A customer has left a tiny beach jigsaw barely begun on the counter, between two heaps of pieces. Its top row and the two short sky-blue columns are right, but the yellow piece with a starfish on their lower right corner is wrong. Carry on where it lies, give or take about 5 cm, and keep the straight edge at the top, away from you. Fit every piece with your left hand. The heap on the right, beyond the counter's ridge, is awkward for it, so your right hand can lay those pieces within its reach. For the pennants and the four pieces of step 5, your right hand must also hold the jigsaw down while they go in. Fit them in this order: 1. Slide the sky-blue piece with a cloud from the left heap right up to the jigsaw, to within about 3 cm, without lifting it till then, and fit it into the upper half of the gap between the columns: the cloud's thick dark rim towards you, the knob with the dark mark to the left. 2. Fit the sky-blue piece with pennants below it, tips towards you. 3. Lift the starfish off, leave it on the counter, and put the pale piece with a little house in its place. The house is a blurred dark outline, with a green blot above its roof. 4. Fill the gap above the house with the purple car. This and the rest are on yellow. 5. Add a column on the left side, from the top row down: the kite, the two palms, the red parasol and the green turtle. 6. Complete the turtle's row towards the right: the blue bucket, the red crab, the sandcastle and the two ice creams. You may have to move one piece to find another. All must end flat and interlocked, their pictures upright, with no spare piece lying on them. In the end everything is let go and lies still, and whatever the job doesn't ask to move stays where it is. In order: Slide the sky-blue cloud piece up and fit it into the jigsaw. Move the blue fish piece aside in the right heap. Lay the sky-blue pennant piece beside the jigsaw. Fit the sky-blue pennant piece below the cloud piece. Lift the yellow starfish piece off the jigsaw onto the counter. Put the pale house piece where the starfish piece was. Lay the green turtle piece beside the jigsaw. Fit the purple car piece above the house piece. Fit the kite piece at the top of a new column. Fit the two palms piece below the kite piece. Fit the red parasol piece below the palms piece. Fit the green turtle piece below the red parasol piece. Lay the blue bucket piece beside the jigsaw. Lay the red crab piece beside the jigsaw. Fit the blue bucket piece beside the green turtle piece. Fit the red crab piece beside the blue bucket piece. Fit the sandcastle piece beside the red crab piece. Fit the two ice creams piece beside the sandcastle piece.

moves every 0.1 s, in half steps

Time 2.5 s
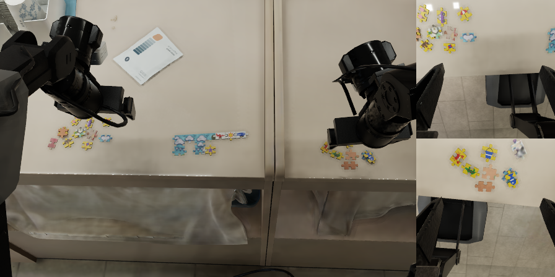C563 R551693344499598520600500505092 L440685359503598519599499488092

R500496500
hold
hold
hold
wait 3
L498510500496478498460
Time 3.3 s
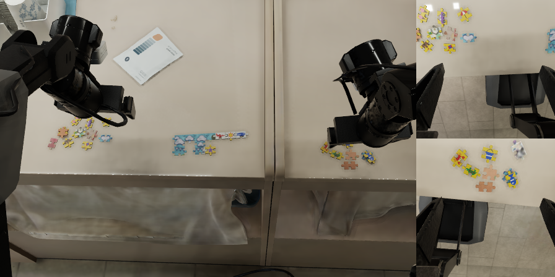C563 R551693344499598520600500505092 L440685359503598520600499492084

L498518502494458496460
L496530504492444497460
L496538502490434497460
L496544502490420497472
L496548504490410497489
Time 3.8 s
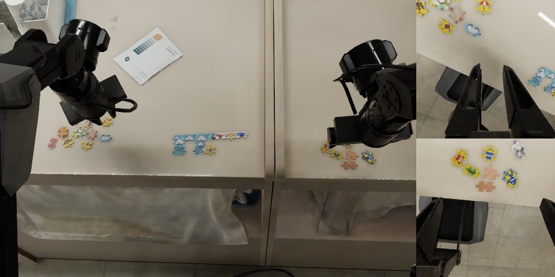C563 R551693344499598520600500505092 L438691360496599512584496554018

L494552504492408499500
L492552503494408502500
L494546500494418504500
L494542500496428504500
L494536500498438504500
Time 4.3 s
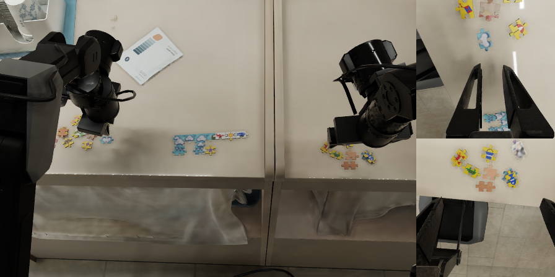C563 R551693344499598520600500505092 L436701361489599503526500597018

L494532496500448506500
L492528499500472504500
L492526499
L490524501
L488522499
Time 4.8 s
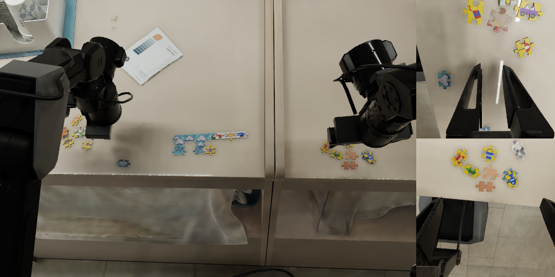C563 R551693344499598520600500505092 L435706361487599502503499600018

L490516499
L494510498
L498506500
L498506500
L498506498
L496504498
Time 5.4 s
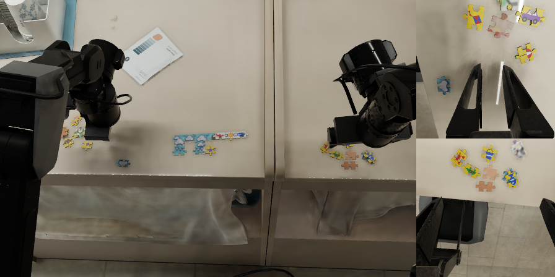C563 R551693344499598520600500505092 L434708361486599501503499600018

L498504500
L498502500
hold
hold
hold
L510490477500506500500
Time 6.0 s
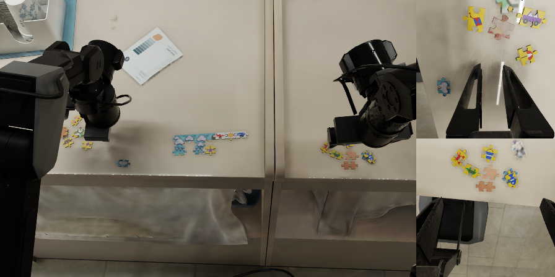C563 R551693344499598520600500505092 L433709361486599501503500600018

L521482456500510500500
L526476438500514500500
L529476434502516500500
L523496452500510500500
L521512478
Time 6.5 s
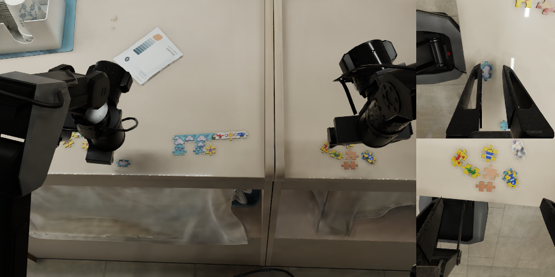C563 R551693344499598520600500505092 L438706349486599502512499599018

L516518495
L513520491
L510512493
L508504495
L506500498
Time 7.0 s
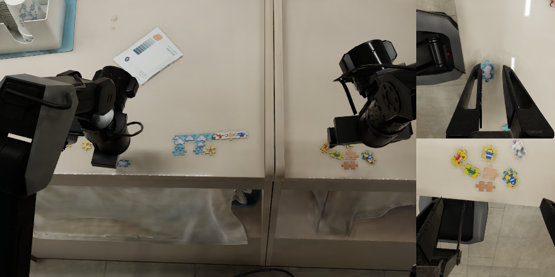C563 R551693344499598520600500505092 L439709348486599502513499599018

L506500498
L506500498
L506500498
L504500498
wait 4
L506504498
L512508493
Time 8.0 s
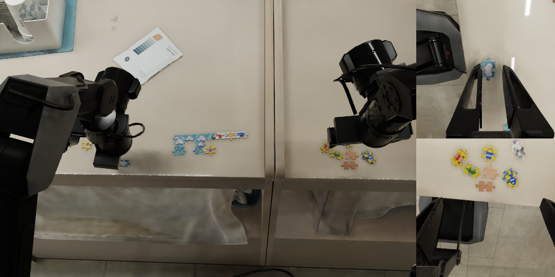C563 R551693344499598520600500505092 L440709348486599502512499599018

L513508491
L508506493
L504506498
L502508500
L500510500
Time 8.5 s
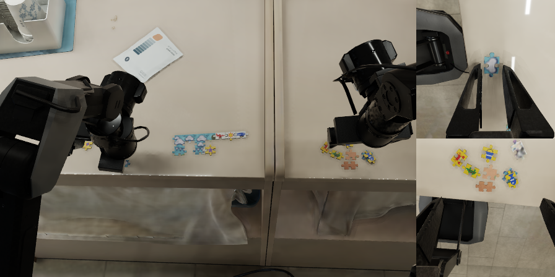C563 R551693344499598520600500505092 L442710347486599503513499599018

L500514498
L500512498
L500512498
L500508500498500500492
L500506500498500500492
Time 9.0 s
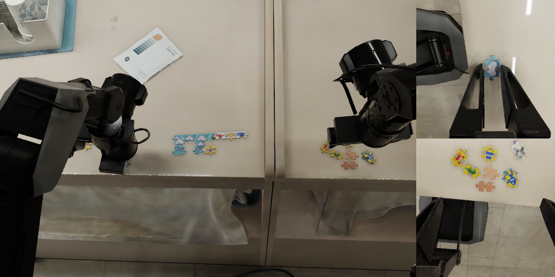C563 R551693344499598520600500505092 L442712347486599502513499599014

L500506500500500500495
L500508498
L500506500
L500506500
L500506500500500498506
L500506500
L500506500
L500506500
L496504522
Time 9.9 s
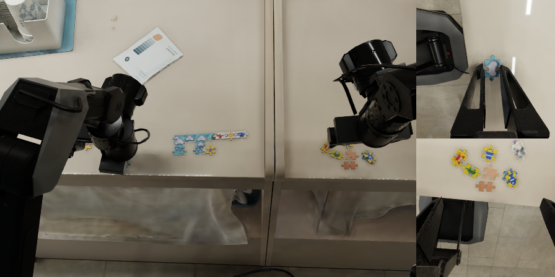C563 R551693344499598520600500505092 L442712347486599503513499599013

L489502545
L485504565
L481504576
L483504571
L493506547500514500500
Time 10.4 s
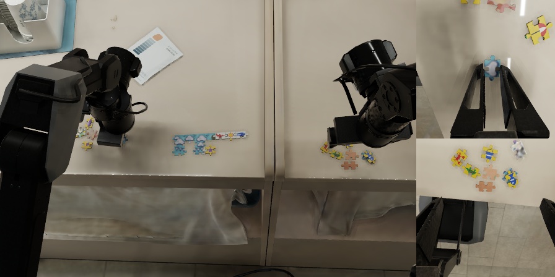C563 R551693344499598520600500505092 L440712360487599502513500599014

L502506524500528500500
L509502509500534500500
L510502501498536500500
L516502501500536500500
L518502499500536500500
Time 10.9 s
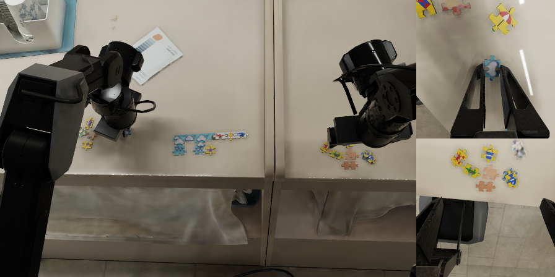C563 R551693344499598520600500505092 L442712364488599507545499589014

L520502497500536500500
L520502495500536500500
L520502493498538500500
L520502493498538498500
L520502495498536498500
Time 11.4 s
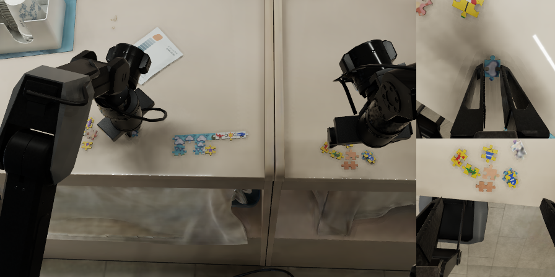C563 R551693344499598520600500505092 L445712364490599511570499572014

L520502495498536498500
L520502495498536498500
L520502495498536500500
L520502495500536500500
L520502495500538498500
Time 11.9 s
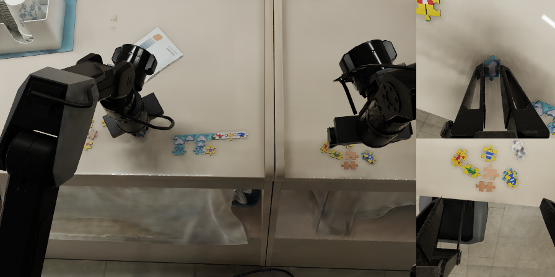C563 R551693344499598520600500505092 L449712364493599514589500546014

L520502493498538498500
L518502493498536500500
L517502491498536500500
L519500491498536498500
L515500489498536498500
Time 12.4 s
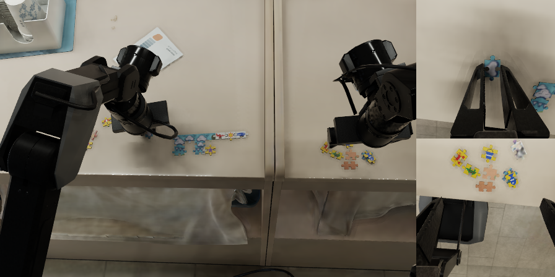C563 R551693344499598520600500505092 L454712363499599515599500510014

L513500487498538500500
L511502485498536500500
L511502483498536500500
L509500481498536500500
L507500479498536498500
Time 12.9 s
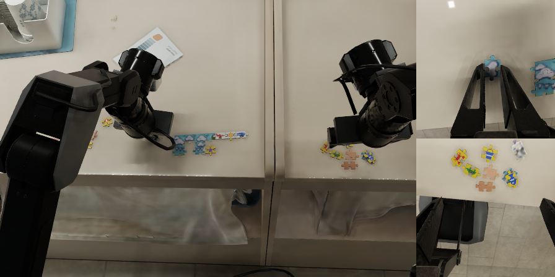C563 R551693344499598520600500505092 L456712361503599516598500480014

L506500477498536498500
L504500478498536500500
L505500480498536500500
L505500480498536500500
L505500480498536500500
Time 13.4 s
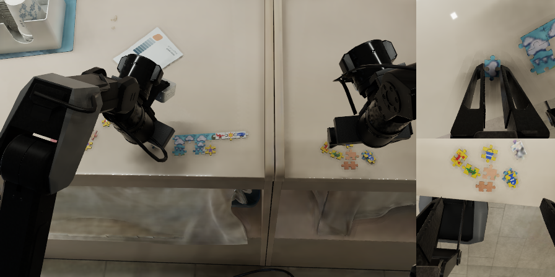C563 R551693344499598520600500505092 L458712357508599514584500446014

L504500478498536500500
L504500478498536500500
L504500478498536500500
L505500480498536500500
L505500480498536500500
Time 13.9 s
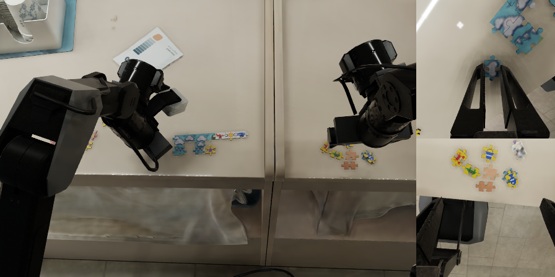C563 R551693344499598520600500505092 L459712353512599511561501421014

L504500478498536500500
L504500478498536500500
L504500478498536500500
L504500478496536500500
L504500478496536500500
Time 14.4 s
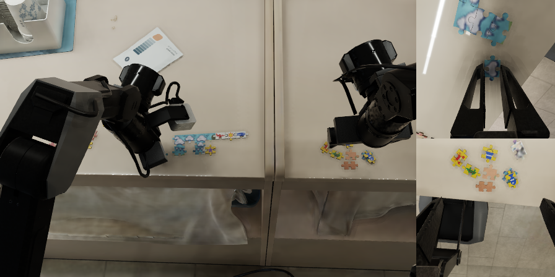C563 R551693344499598520600500505092 L460712349514599507532502405014

L504500478496536500500
L507500479498536500500
L507500481498536502500
L521500484496524500500
L531500490496512500500
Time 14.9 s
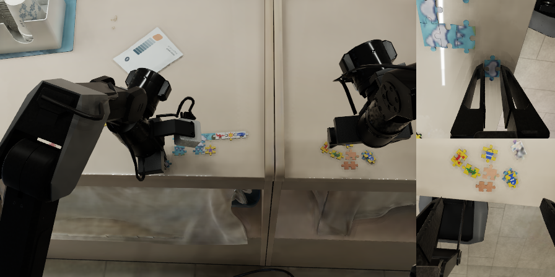C563 R551693344499598520600500505092 L463712345514599502506501400014

L532504496498508500500
L526502496498506500500
L518502497
L516502499
L516502499
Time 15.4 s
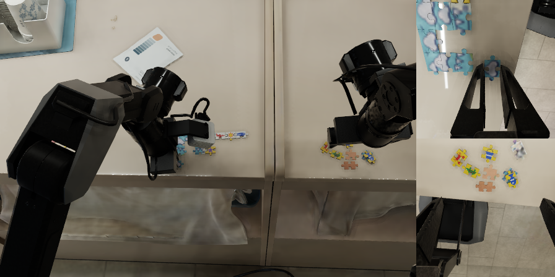C563 R551693344499598520600500505092 L468712345514599501503500400014

L516502499
L516502499
L514502499
L508502499
L502502498
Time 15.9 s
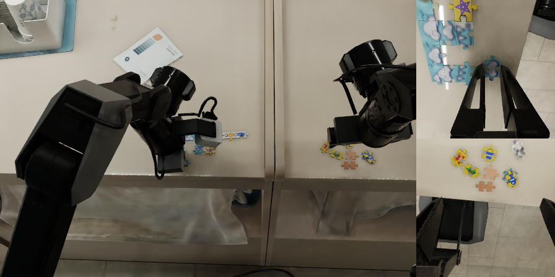C563 R551693344499598520600500505092 L471712346514599501503500400014

hold
hold
L502488500500502500514
L502474502
L500470504500480502512
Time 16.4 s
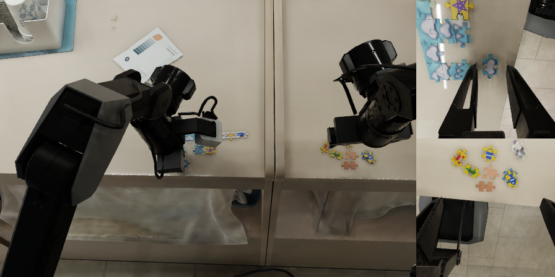C563 R551693344499598520600500505092 L471710345513599499506498400027

L498474504502460504505
L496474504504446504500
L496474506504438504500
L495482508504424504500
L495490508506414504500
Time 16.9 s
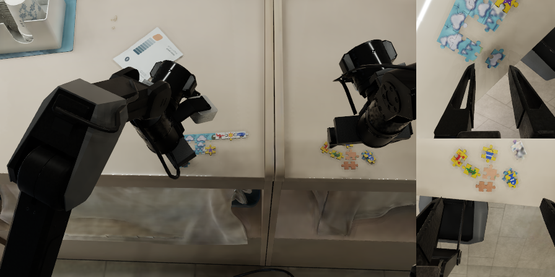C563 R551693344499598520600500505092 L470706346509599506555500417030

L495494508508412501500
L495492508510412497500
L495492510510420495500
L495492508510430495500
L497492508510442497500
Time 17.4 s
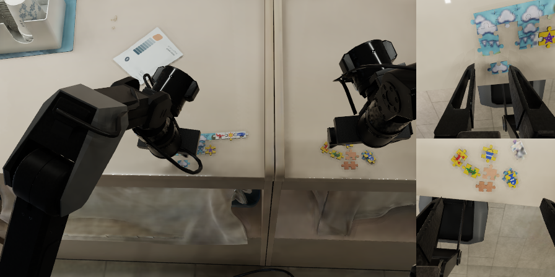C563 R551693344499598520600500505092 L469706349502599515598501481030

L497492508510450497500
L504502502508474497500
L508510493504496498500
L507514491
L506512494
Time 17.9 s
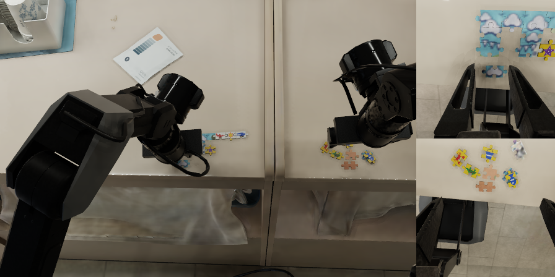C563 R551693344499598520600500505092 L470708348500598520600499503030

L504506498
L502502498
hold
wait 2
L499504492
L501508482
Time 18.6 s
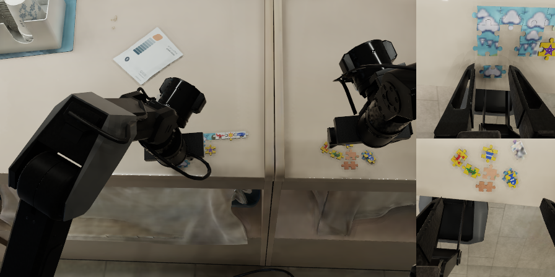C563 R551693344499598520600500505092 L470710347500598520600499503030

L501510484
L502504494
L500504500
L500506500
L500506500
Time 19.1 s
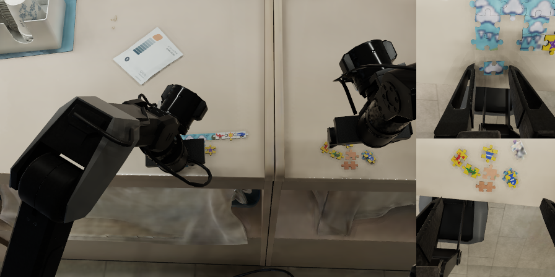C563 R551693344499598520600500505092 L471712345501598520600499503030

L500506500
L498506500500500502492
L498504500500500502492
L500504498498500502495
L500504498
L500498500
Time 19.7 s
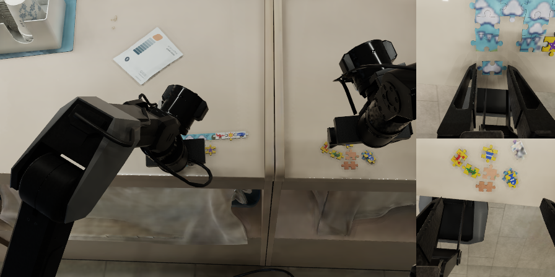C563 R551693344499598520600500505092 L471712346500598521600499503027

L500490500498500500506
L500482500
L500476502
L502478506
L502482506
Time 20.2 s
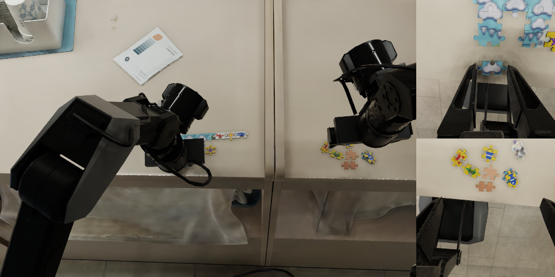C563 R551693344499598520600500505092 L470711345499598518600501503027

L502486506
L502488504
L502490506
L502490506
L500492504
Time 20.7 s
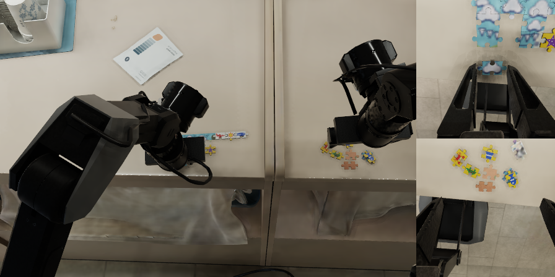C563 R551693344499598520600500505092 L471710345499598519600500503027

L500494502
hold
hold
hold
L511492517
L525484534
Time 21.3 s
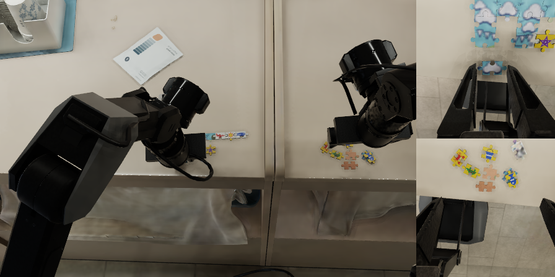C563 R551693344499598520600500505092 L471708346499598519600500503027

L538484549502504500500
L538494549
L518510531
L499522512
L488526501
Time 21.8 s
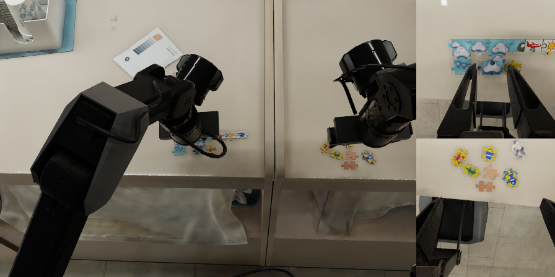C563 R551693344499598520600500505092 L477706356501598521600499501027

L486526501
L490518501
L494512498
L496508498
L496506498
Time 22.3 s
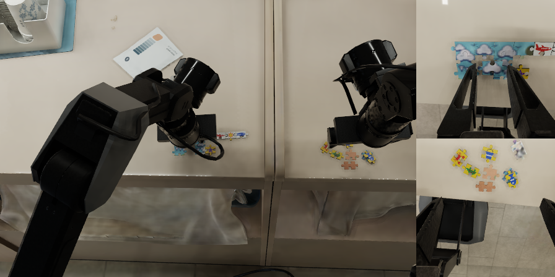C563 R551693344499598520600500505092 L476708355500598521600500501027

L498506500
L498504500
L498504500
L498504500
L498504500
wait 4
L496504498
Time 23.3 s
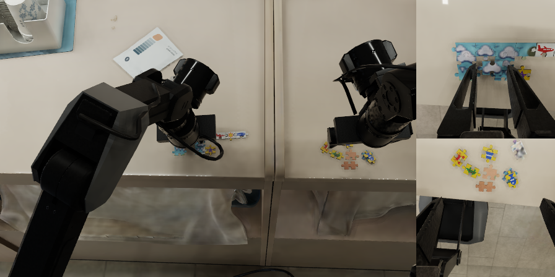C563 R551693344499598520600500505092 L476709356500598520600500501027

L492508497500502500500
L494506496
L494504500
L496504502
L496502500
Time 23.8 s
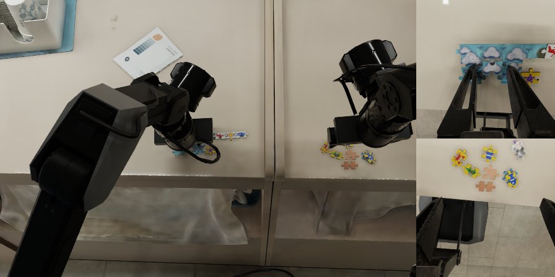C563 R551693344499598520600500505092 L474711355500598520600500500027

hold
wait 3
L502490504
L504484506
L510480497
L520476493
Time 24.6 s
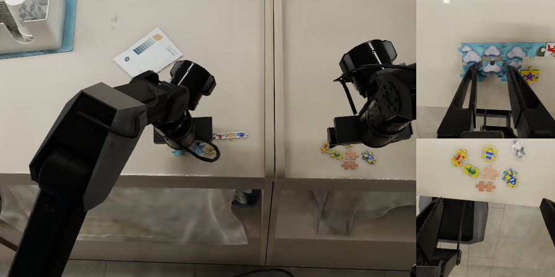C563 R551693344499598520600500505092 L474709355499598519600501501027

L514486493
L508496499
L498504502
L496508502
L498504502
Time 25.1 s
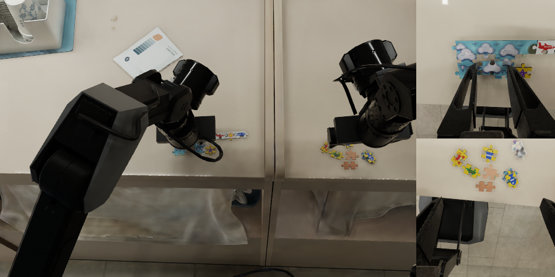C563 R551693344499598520600500505092 L476708355500598520600500500027

hold
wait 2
L498504500
L496508500
L492510501
L492512503
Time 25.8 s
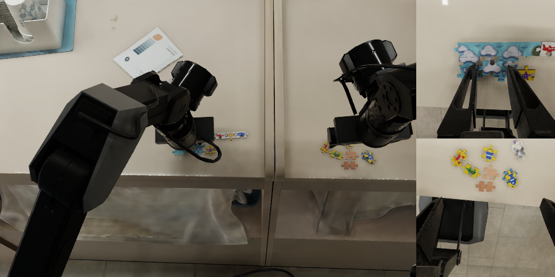C563 R551693344499598520600500505092 L475709355500598521600500500027

L494508502
L498506500
hold
hold
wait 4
L500500500500502500514
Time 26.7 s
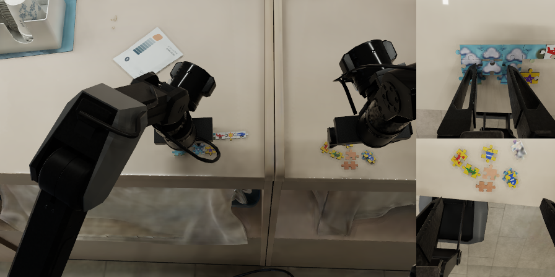C563 R551693344499598520600500505092 L474710356500598520600500500029

hold
L500500500500500500496
L500500498500500500490
L500500498500500500495
hold
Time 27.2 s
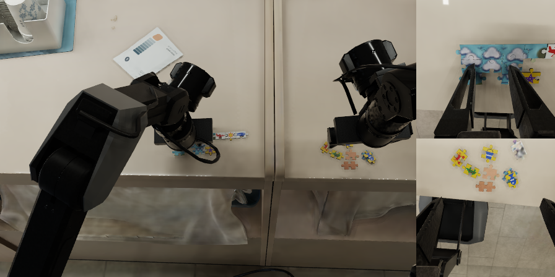C563 R551693344499598520600500505092 L474711355500598520600500500030

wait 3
L500498500
L502492502
L502484504
L500490506500500500479
L499496510500500500479
L496506506500500500490
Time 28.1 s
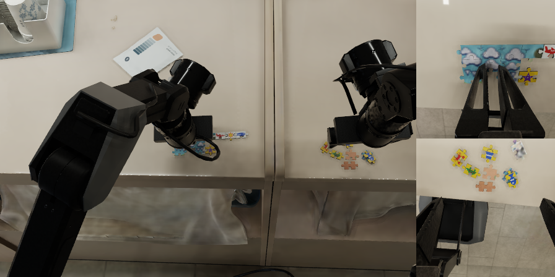C563 R551693344499598520600500505092 L474709356500598520600500500009

L496512504
L498518500
L498518500
L498512498
L498508498
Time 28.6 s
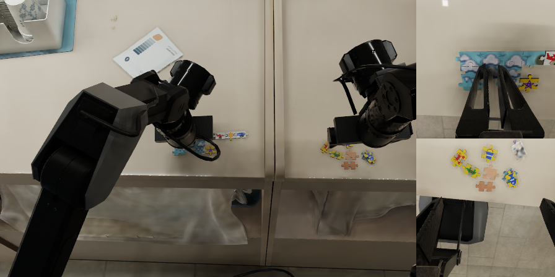C563 R551693344499598520600500505092 L474711357500598521600500500008

L500498500
L502488502
L501478486498500500526
L500470470500500500526
L502474478500500500514
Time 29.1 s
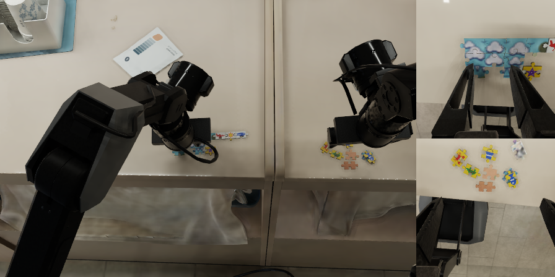C563 R551693344499598520600500505092 L474708354500598520600500500033

L505486492
L504498498
hold
hold
R502508502496520500460
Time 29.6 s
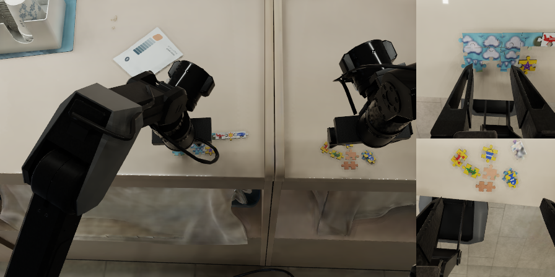C563 R551693344499598520600500502085 L474707353500598520600500500033

R506516502494542502460
R512530503492570503460
R516540503490590503472
R516544503492596501484
R516544503494596498495
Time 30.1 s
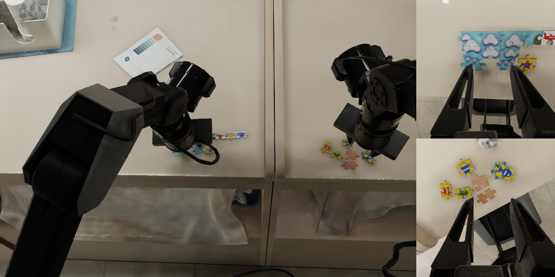C563 R553699345507599513580502440032 L474707353500598520600500500033

R512536501496576498500
R508528501498558498500
R510524503500530498500
R514524505500506498500
R516522505
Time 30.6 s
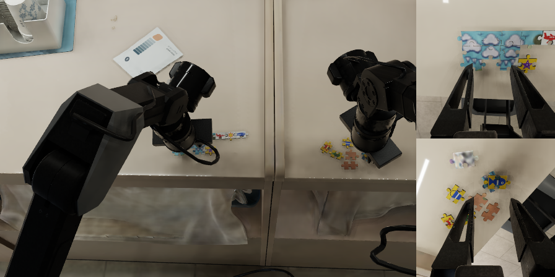C563 R556706345512599507547501412031 L474707353500598520600500500033

R516522501
R510514499
R504508498
R502504498
R502504498
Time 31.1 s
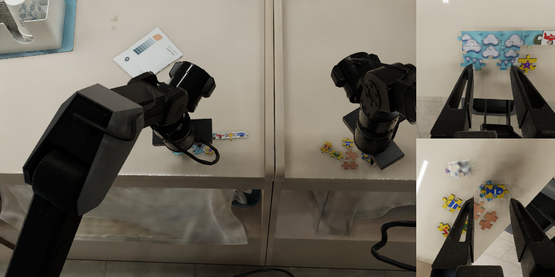C563 R557708345512599507547500412031 L474707353500598520600500500033

hold
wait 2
R506506502
R512508501
R514510501
R510510499
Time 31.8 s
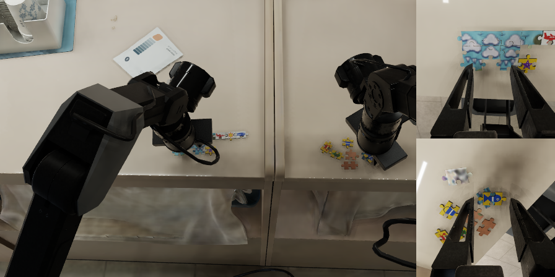C563 R559709345512599507547500412031 L474707353500598520600500500033

R504508500
R502510500
R502512500
R502508500
R502504498
